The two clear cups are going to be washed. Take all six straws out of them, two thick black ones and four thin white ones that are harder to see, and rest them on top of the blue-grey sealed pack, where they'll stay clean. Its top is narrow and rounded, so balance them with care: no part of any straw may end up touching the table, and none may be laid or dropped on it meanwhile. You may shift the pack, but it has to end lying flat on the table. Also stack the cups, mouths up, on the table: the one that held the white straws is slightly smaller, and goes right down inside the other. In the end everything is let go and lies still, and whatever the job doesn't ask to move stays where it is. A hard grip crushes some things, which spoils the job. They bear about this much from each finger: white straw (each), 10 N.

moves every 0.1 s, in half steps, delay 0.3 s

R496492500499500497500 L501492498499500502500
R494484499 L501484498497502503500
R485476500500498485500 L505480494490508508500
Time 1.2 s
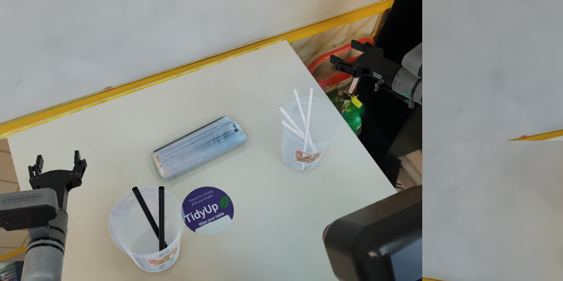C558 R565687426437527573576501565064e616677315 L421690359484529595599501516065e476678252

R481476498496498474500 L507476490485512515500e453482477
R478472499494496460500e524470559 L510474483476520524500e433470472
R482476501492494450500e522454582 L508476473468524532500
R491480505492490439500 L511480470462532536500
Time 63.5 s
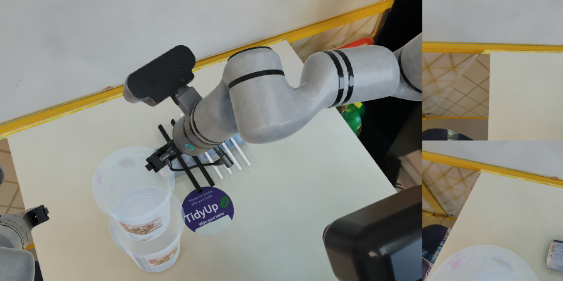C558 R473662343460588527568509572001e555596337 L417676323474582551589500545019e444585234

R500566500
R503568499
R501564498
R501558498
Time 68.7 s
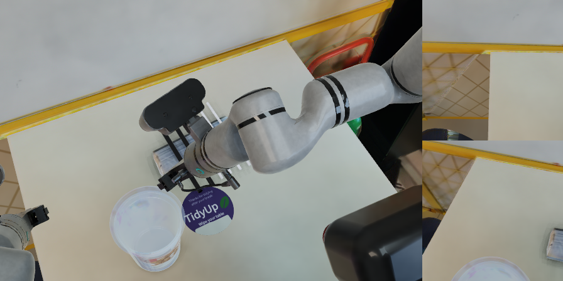C558 R476676343461588526568509573014e557603341 L417676323474582551589500545019e444585234

done
